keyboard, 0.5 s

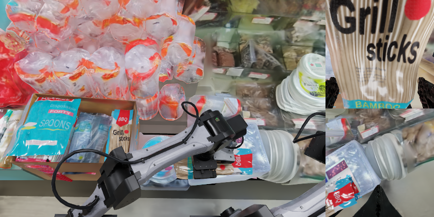R 418 574 202, 11 87 48, 90 12 -42, 0. L 127 721 200, -2 100 -5, 7 -5 -100, 93. Camera 1587, 1 88 48, 100 -1 0

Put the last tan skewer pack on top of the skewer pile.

L> a53 r19 w14 k2 q18
